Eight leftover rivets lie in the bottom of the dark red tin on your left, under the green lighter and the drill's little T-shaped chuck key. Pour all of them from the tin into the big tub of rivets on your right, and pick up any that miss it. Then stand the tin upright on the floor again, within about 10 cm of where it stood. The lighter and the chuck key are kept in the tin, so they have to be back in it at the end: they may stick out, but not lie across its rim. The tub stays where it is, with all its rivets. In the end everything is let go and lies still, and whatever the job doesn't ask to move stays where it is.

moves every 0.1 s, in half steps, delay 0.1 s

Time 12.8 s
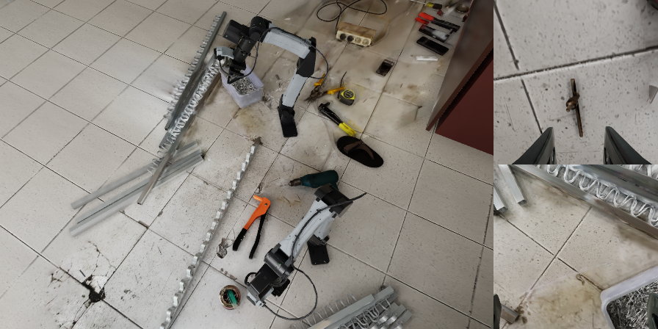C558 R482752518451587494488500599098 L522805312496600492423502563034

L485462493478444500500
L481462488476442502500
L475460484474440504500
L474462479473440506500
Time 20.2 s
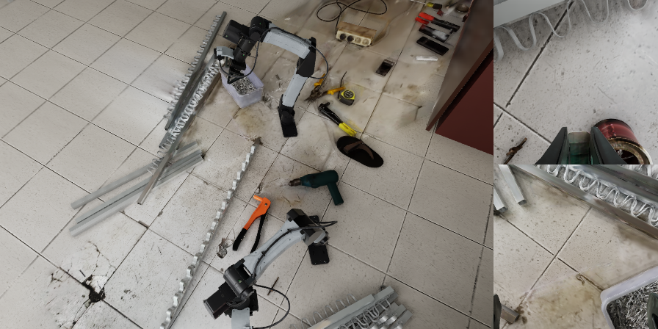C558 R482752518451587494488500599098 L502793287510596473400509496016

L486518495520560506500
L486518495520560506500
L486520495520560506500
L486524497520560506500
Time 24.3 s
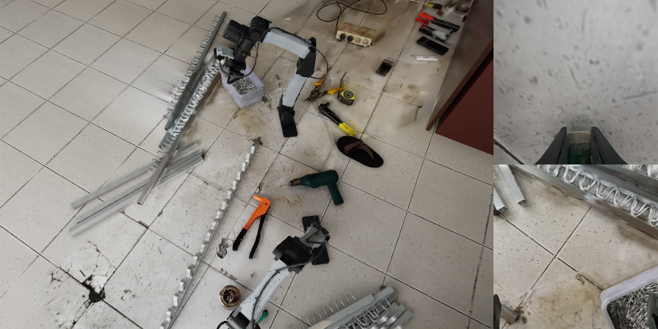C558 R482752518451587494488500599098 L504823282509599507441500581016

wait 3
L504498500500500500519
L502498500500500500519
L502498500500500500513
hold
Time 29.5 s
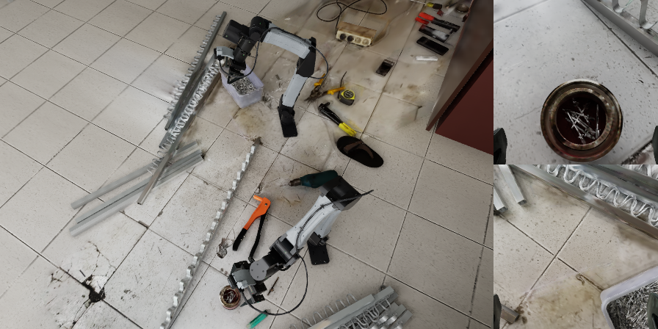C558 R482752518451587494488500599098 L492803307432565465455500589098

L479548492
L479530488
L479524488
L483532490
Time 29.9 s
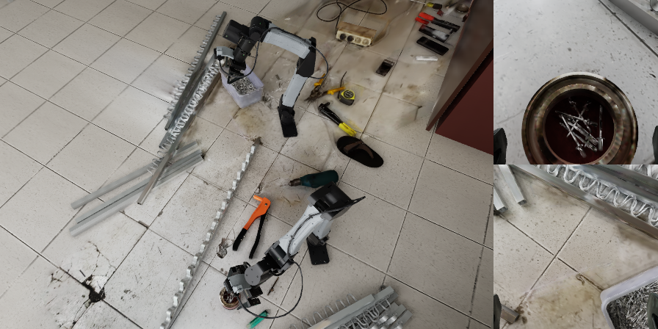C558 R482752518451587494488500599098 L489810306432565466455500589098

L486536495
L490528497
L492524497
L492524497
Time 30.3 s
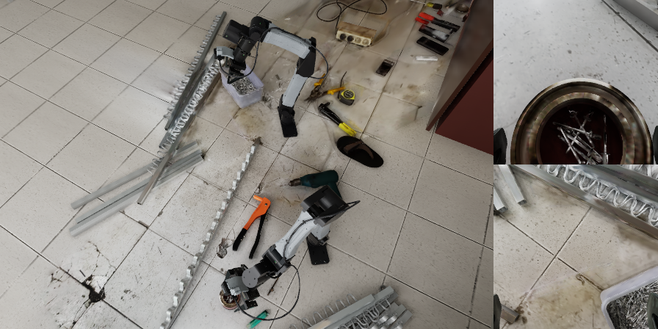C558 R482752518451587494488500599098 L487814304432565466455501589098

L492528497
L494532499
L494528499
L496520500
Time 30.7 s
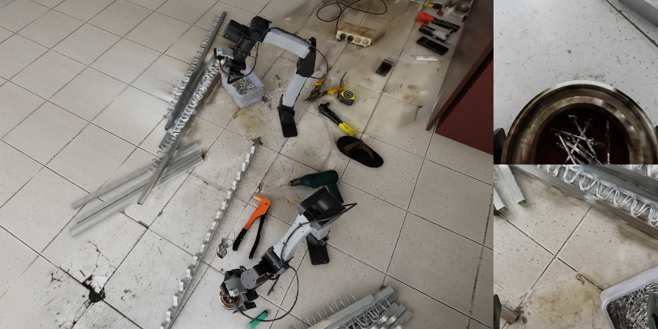C558 R482752518451587494488500599098 L486816304432564465455501589098

L498516500
L500514500
L500514502
L502516502
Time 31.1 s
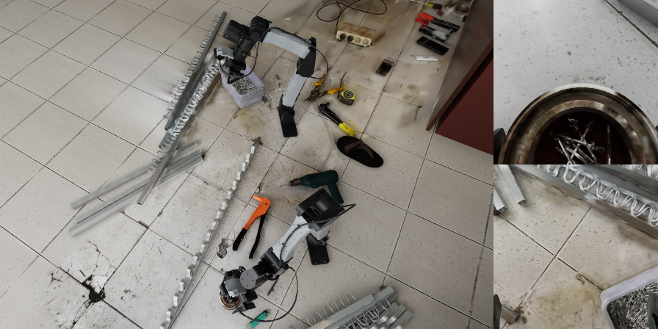C558 R482752518451587494488500599098 L485816304431564465455501589098

L502516502
L502514502
L502508502
hold
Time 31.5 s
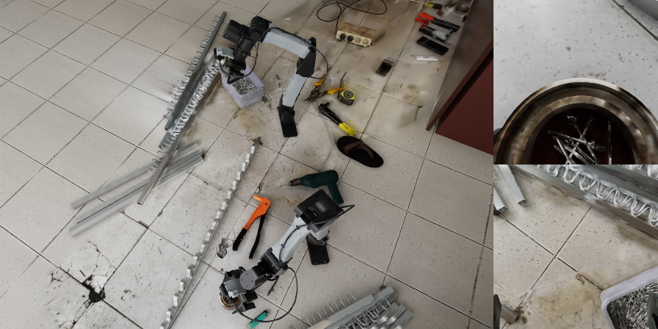C558 R482752518451587494488500599098 L486818304432565466455500589098

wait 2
L500502500500500500495
L500502500500500500495
L500502500500500500490
L500502502500500500490
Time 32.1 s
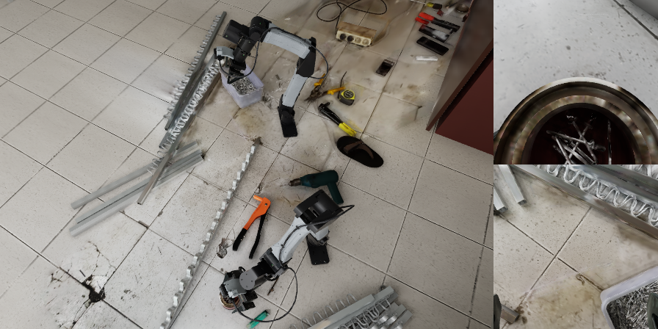C558 R482752518451587494488500599098 L485818304432565466455500589092

L500500502500500500490
L500500500500500500490
L502500500500500500490
L502500498500500500490
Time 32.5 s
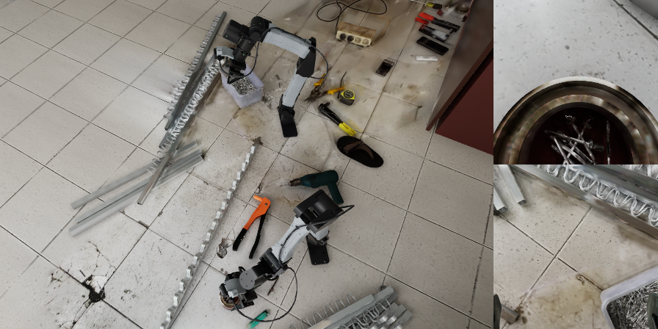C558 R482752518451587494488500599098 L485818304432565466455500589077

L502500500500500500490
L500500500500500500490
L500500500500500500495
L502500498500500500495
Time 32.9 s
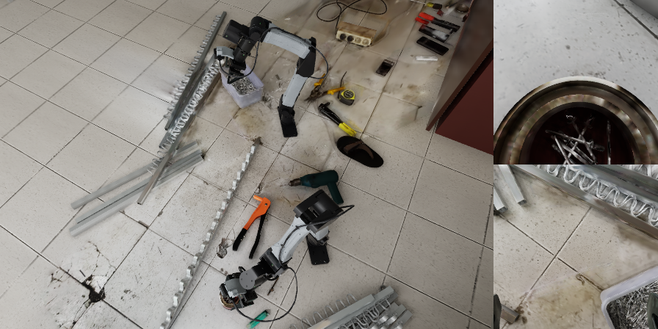C558 R482752518451587494488500599098 L485818304432565466455500589073

L501472506500502500495
L498444516500504500505
L498418524
L492394523498506502500
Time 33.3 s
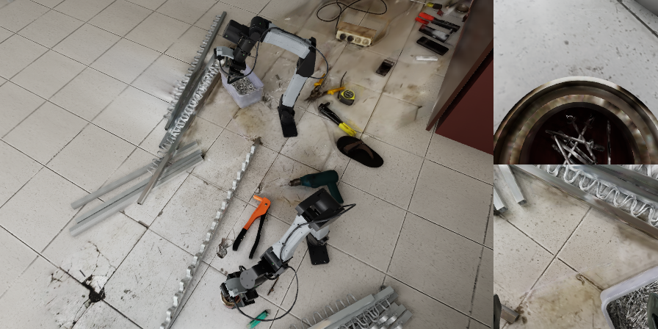C558 R482752518451587494488500599098 L487817306433567467455500589074

L486386523498506504500
L489392527498506502500
L494408548500508500500
L496416564502510498500
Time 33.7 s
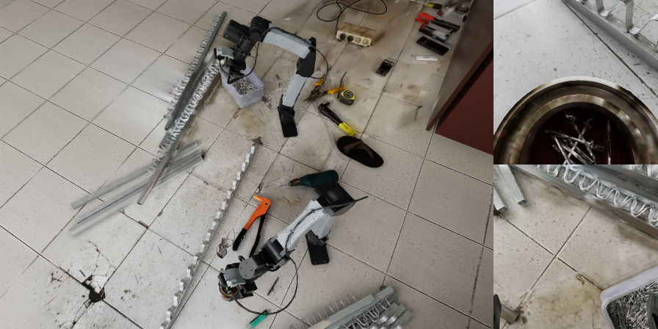C558 R482752518451587494488500599098 L485802310431565468459500591074

L495430578502514500500
L492440582500518502500
L493450578500518502500
L492460580498518502500
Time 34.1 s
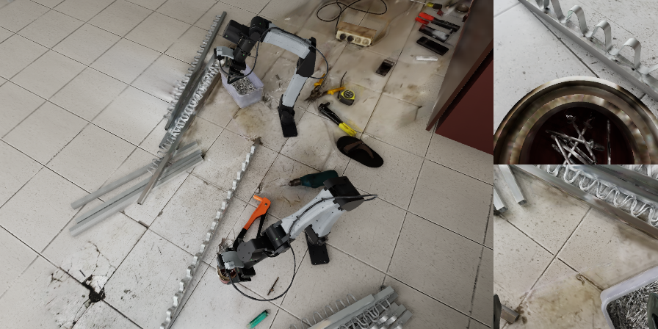C558 R482752518451587494488500599098 L484795323429566476468500595074

L492466582498516504500
L492468580497516506500
L494474580499514506500
L496482580500514504500
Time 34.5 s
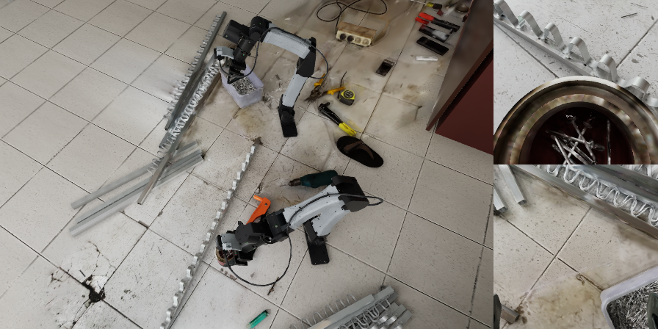C558 R482752518451587494488500599098 L482792338427566485480500598074

L496486580500514502500
L496484580500514504500
L497482578500514504500
L497482576500512504500
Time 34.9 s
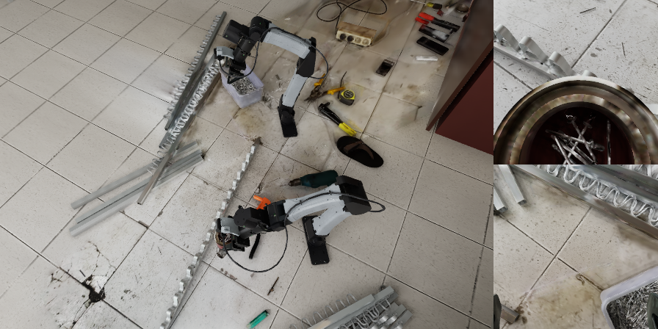C558 R482752518451587494488500599098 L481793352426567494491500600074

L495480578499512506500
L493480578499512506500
L491480575499512506500
L489480575499512506500
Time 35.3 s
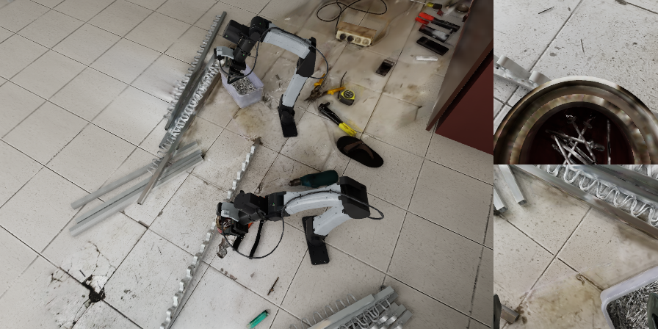C558 R482752518451587494488500599098 L481793367426567502502500600074

L485478577499512506500
L479472576501512508500
L474464580501514510500
L472458582503514512500
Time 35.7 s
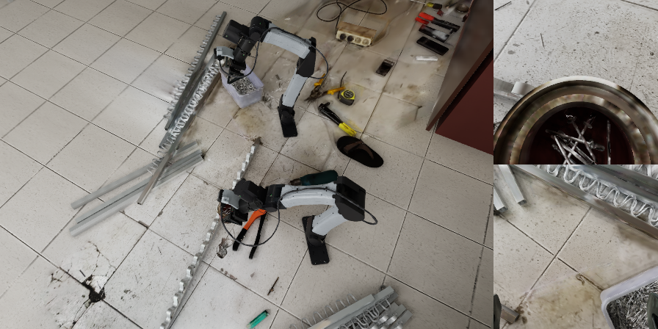C558 R482752518451587494488500599098 L481796381429570509513500599074

L472458582503514514500
L470458584503512514500
L470458586505512515500
L468456585505512515500
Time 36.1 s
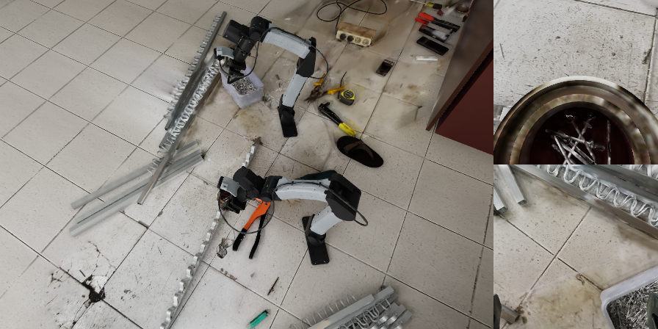C558 R482752518451587494488500599098 L481796394430570516523501597074

L468454587507514515500
L469454590507514513500
L469456590507514513500
L471458592505514513500
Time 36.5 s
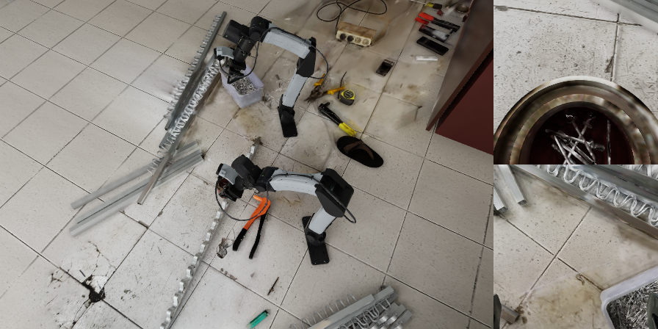C558 R482752518451587494488500599098 L479796408432570523533501594074

L471458592505516513500
L473460592505516513500
L473460592507516513500
L475460596507516511500
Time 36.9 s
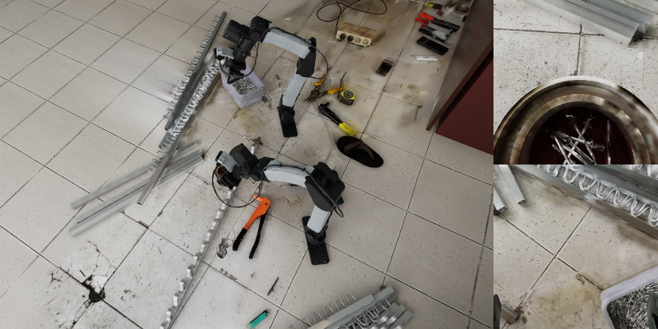C558 R482752518451587494488500599098 L477795424435570530543501590074

L475460594507518511500
L477460598507518511500
L481462599507520509500
L483466599505522509500
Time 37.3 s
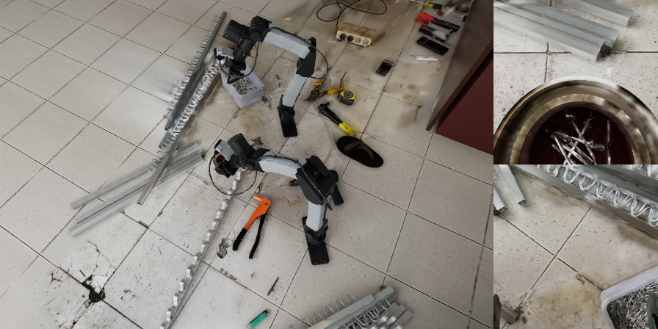C558 R482752518451587494488500599098 L475795436437569536549500587074

L483468599505522509500
L485470597503524506500
L487472595501524506500
L489474597502524504500
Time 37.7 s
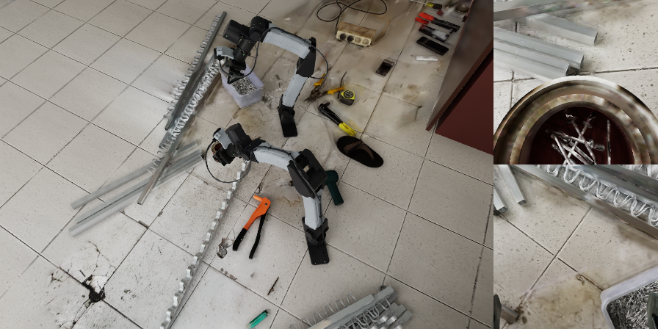C558 R482752518451587494488500599098 L473794451439567543557500582074

L493478598502524504500
L495482596502524504500
L496496590502526504500
L496508588502528504500
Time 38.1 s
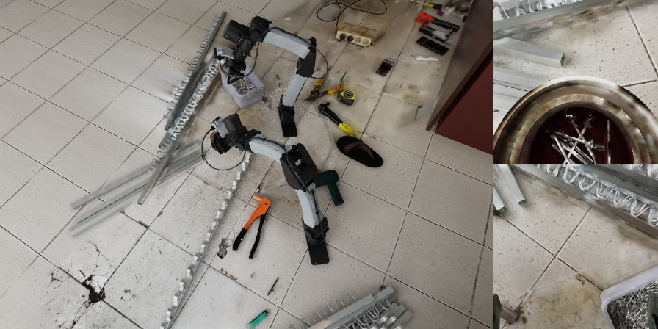C558 R482752518451587494488500599098 L471794465444566549566500575074

L495512578502526502500
L495526570502520504500
L498532566502516504500
L499540556503514506500
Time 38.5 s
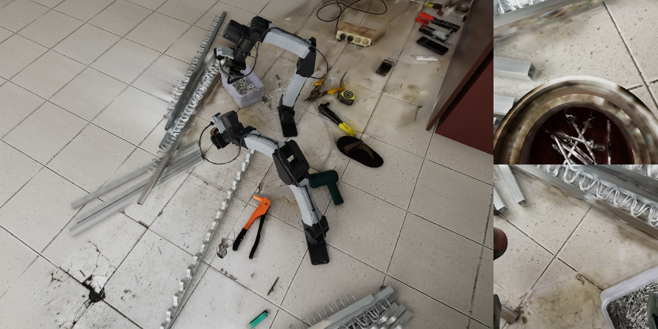C558 R482752518451587494488500599098 L471802475450568553573500569074

L495536552505512507500
L490516541509508509500
L487506535511506511500
L487498533511506511500
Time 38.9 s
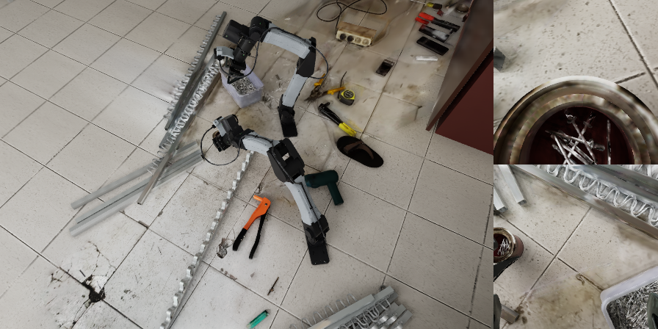C558 R482752518451587494488500599098 L472813480453570553575500566074

L489500529509506511500
L494508526507508507500
L496508522505508507500
L498504520505506507500
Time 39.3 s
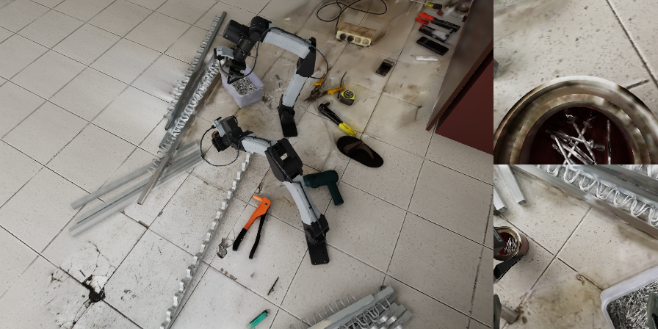C558 R482752518451587494488500599098 L470816482452568555575500566074

L498502518505506507500
L498502516505506507500
L499506514504506504500
L501510514504506504500
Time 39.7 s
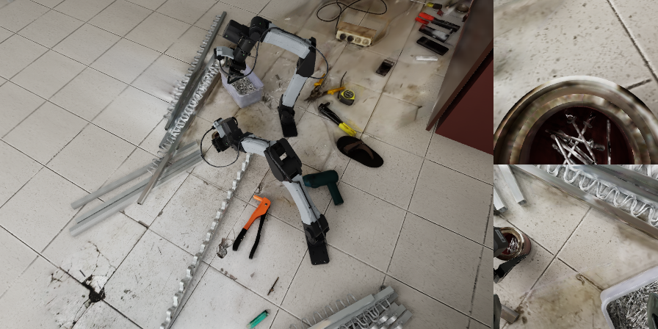C558 R482752518451587494488500599098 L470818482452567556576500565074

L499504514504504504500
L501502512504504504500
L501502512
L501502510
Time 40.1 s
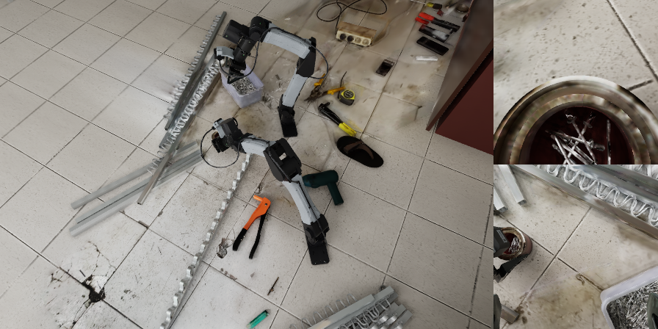C558 R482752518451587494488500599098 L470818483451566557576500565074

L503502510
L503502510
L503502508
L501502506
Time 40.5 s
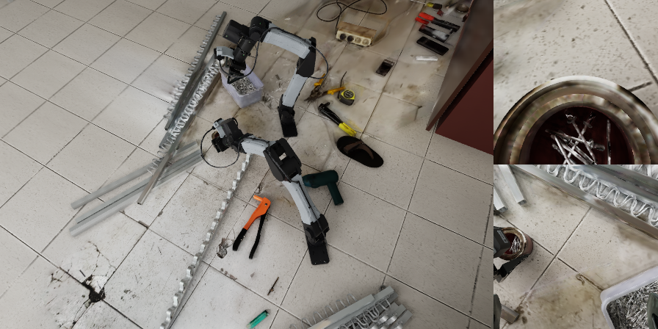C558 R482752518451587494488500599098 L470818483451566557576500565074

L502502504
hold
hold
hold
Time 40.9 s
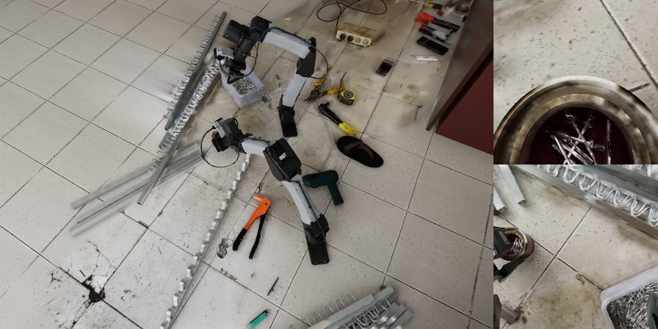C558 R482752518451587494488500599098 L470819484451565558577500564074

L502500500498502500526
L502500500498502500526
L500500500498500500516
hold
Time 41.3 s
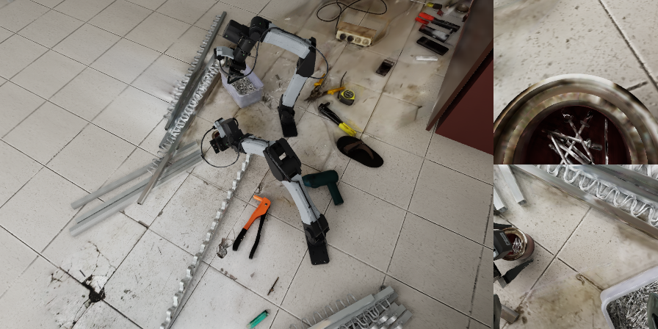C558 R482752518451587494488500599098 L470819484452565559577500563098

L498496498
L496496498
L503470490
L510444483
L517420471
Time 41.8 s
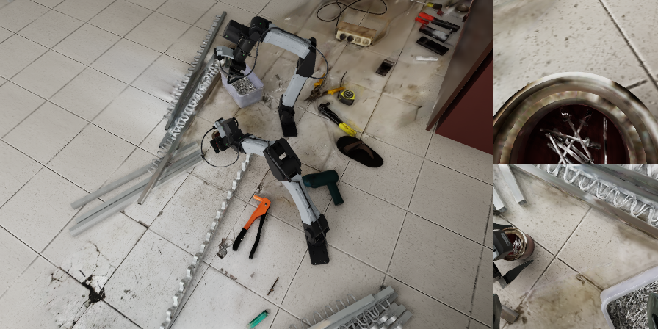C558 R482752518451587494488500599098 L471820484453566558577500563098

L519392466
R498522484497496506500 L520382454506498505500
R495544469497492512500 L518392441506496503500
R492560455495488516500 L517422425
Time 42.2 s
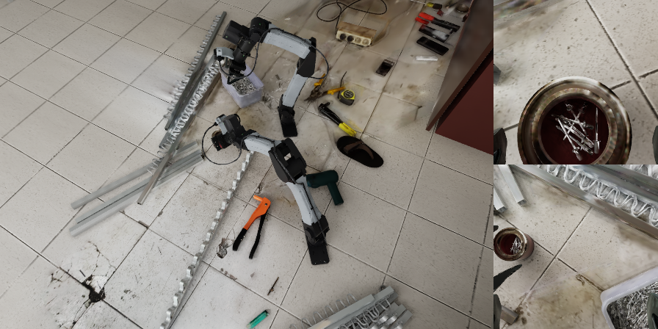C558 R482755518452587493487500599098 L474808481452566558577500563098

R485552448494488524500 L514444415500494500500
R473544447493490529500 L509456404498492500500
R469544447491490531500 L509456404500492500500
R469542449491490531500 L509450408502494500500
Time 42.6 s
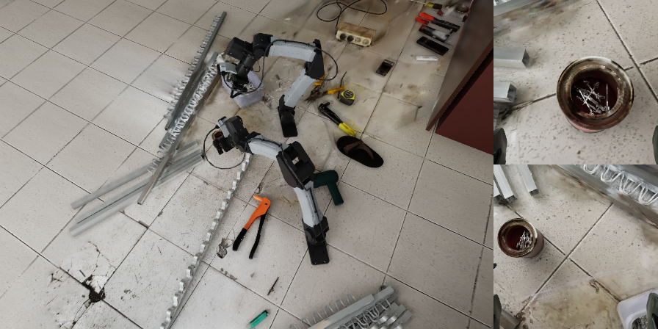C558 R484767510449585488479501598098 L476801469451566556576500565098

R466540451491492531500 L510448411504494502500
R467540447491490531500 L510450411502496502500
R467540447491490531500 L512454411502496502500
R467540449491492531500 L512456411502496502500
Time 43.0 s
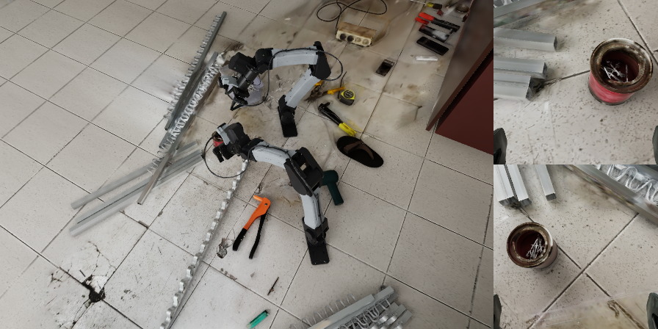C558 R483779502443580482472502596098 L476795456449566555573500568098

R466538451491492533500 L515460409
R466536451491492533500 L517460409502496500500
R466534453491494533500 L518462411502496500500
R469510467491498529500 L518472437
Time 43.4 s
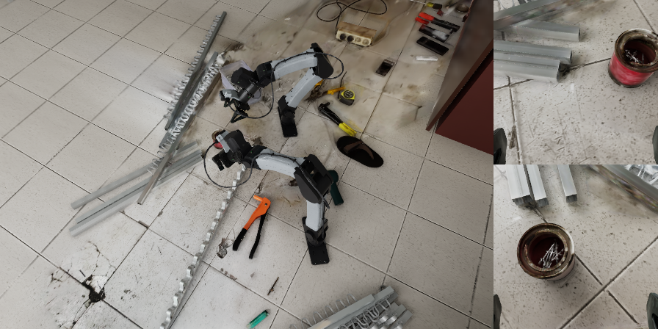C558 R482791494438574475465503594098 L477790443446566553571500571098

R469506469491498529500 L516484463
R469502471491498527500 L513494485
R475512468492496525500 L513500489
R480506478494498520500 L511500489
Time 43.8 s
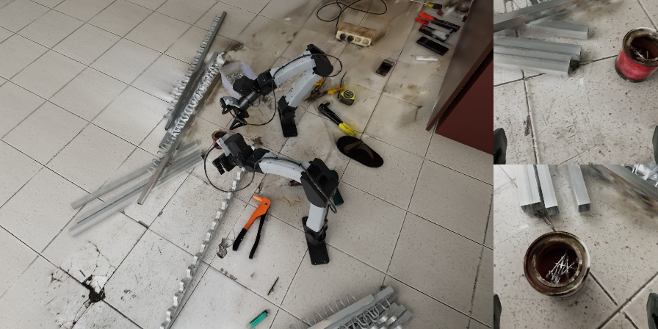C558 R480797488432567470461502592098 L477787438446565553570500571098

R480502480494500518500 L511498489
R480500482495500516500 L509496489
R484506482495500514500 L505490492
R487510485497500512500 L500490496
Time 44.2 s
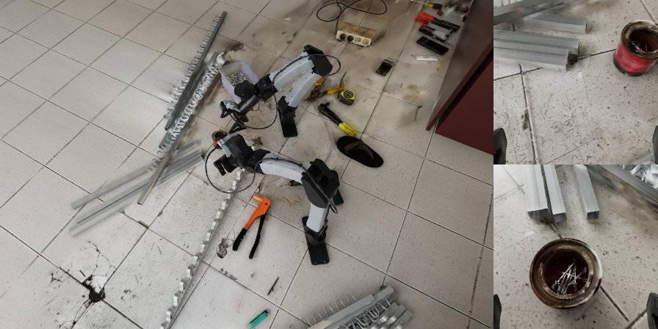C558 R479799486430564468459501591098 L479788437447566553571500571098

R489506485497500512500 L500496498
R489504485497500512500
R489504487495500512500
R489504489495500510500
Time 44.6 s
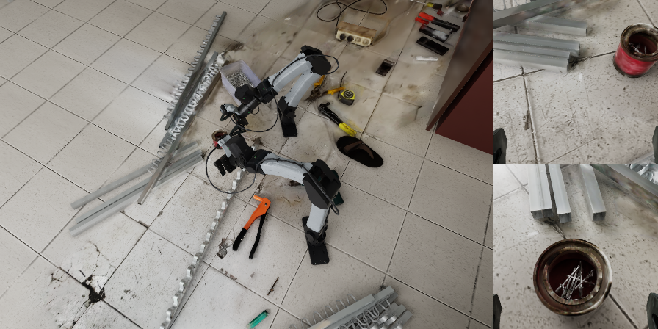C558 R478801484429562466458501591098 L479787436446565553570500571098

R491500493495502508500
R491494493497502508500
R492494495497502508500
R494496497497502506500
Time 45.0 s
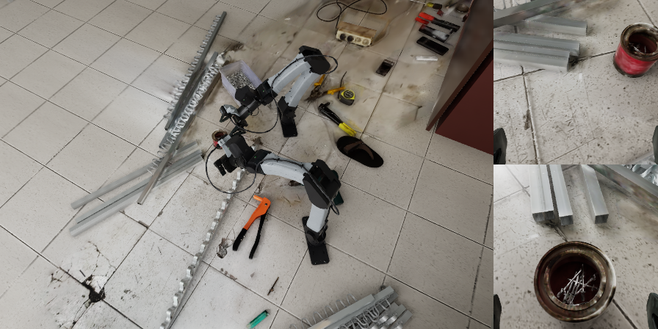C558 R477802483428560466457500590098 L479787436446565553570500571098

R496498500
hold
hold
hold
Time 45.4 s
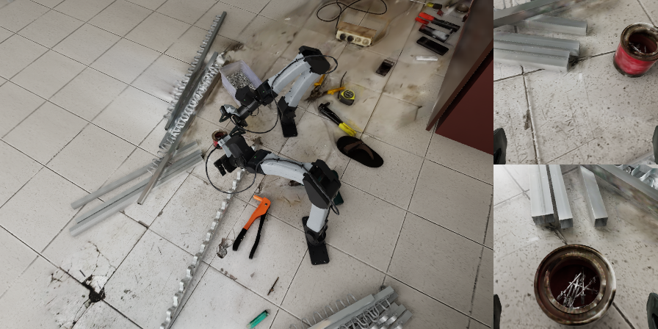C558 R477802483427558466458500591098 L479787436446565553570500571098

hold
hold
hold
hold
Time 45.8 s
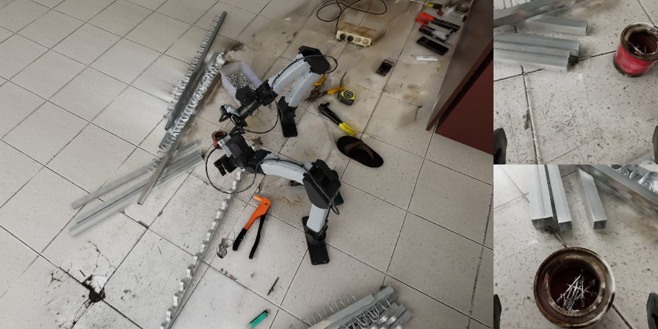C558 R477801483426558466458500591098 L479787436446565553570500571098

R491528493
R479548490
R481546492
R477532492
R469510489495500512500
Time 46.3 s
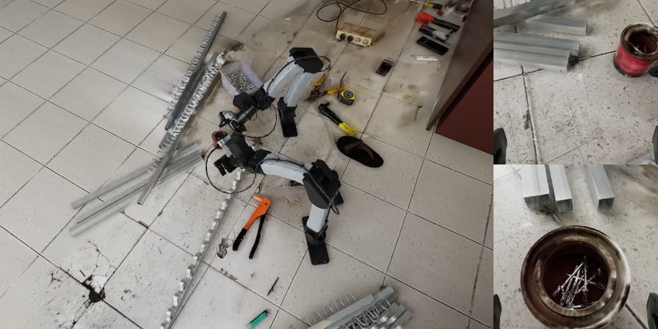C558 R476811482429562467458501591098 L479787436446565553570500571098

R467514487497500510500
R475518490497500508500
R481504492497500508500
R482498494497500508500
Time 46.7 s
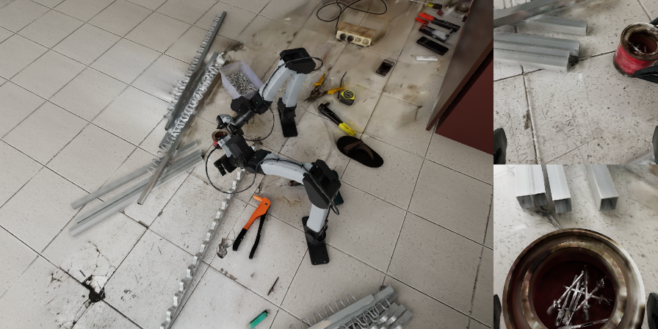C558 R473815481428561466458501591098 L479787436446565553570500571098

R484498495497500506500
R484506495
R486510495
R486508495
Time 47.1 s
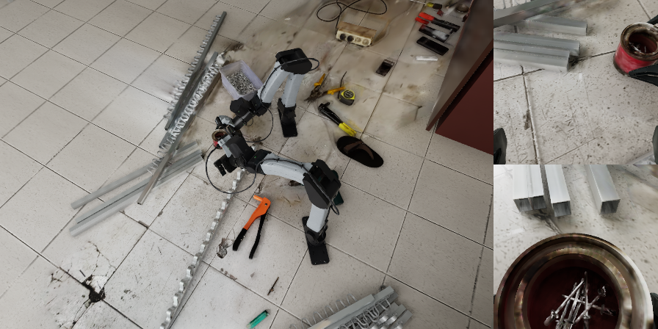C558 R471817480427560466458501591098 L479787436446565553570500571098

R484506495
R486500495
R488496495
R490492495
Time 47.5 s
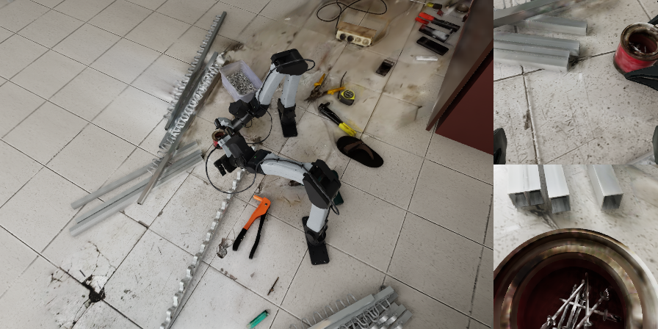C558 R470819480427560466458501591098 L479787436446565553570500571098

R492492497
R494494497
R494496497
R494496497
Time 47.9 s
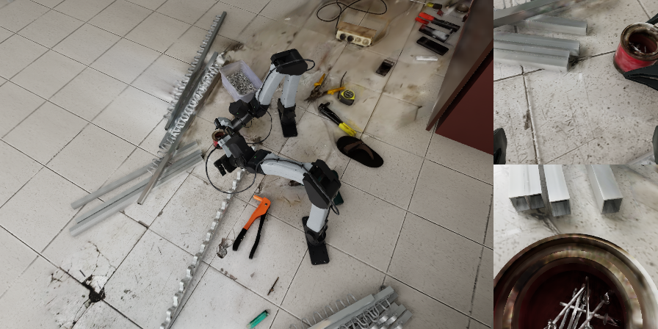C558 R470819480427559466458501591098 L479787436446565553570500571098

R494496497
R496494500
R494494499
R496494500
R496494500
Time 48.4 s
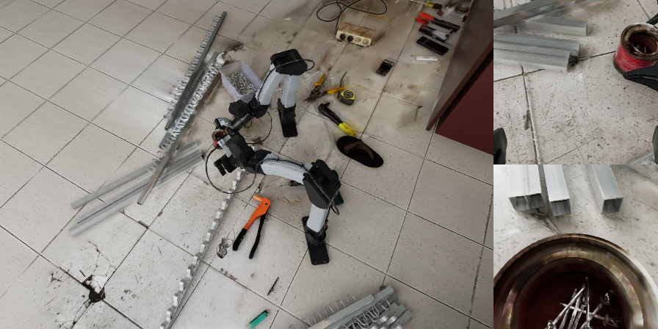C558 R469819480427559466458501591098 L479787436446565554570500571098

hold
hold
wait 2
R500500500500500500495
R500500500500500500495
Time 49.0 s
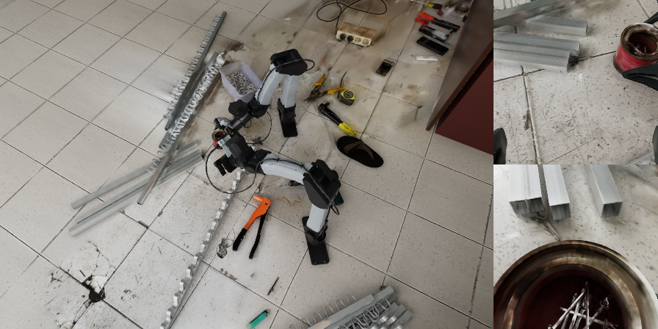C558 R469818479426558466458501591097 L479787436446565554570500571098

R500500500500500500490
R500500500500500500490
R500500500500500500490
R500500500500500500490
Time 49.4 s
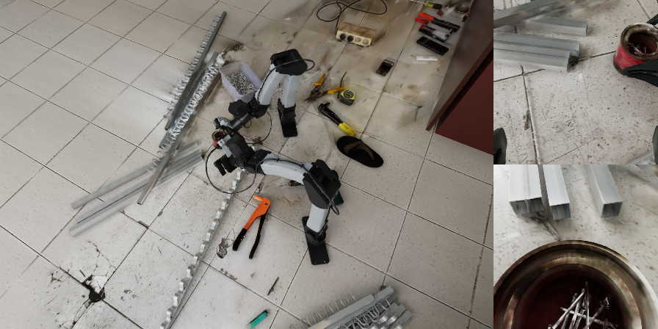C558 R469818479426558466458501591084 L479787436446565554570500571098

R500500500500500500490
R500500500500500500490
R500500500500500500490
R500500500500500500490
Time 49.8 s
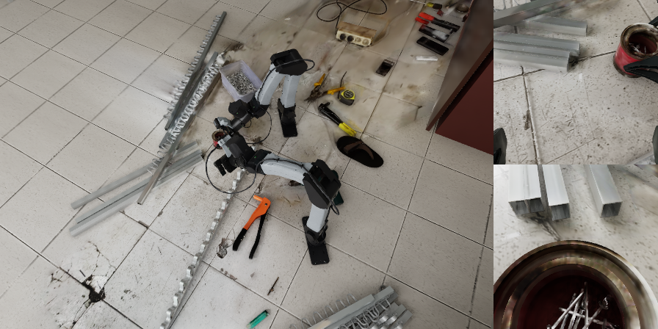C558 R469818479426558466458500591072 L479787436446565554570500571098

R500500500500500500495
R500500500500500500495
R502472504498502500495
R503444508496502500505
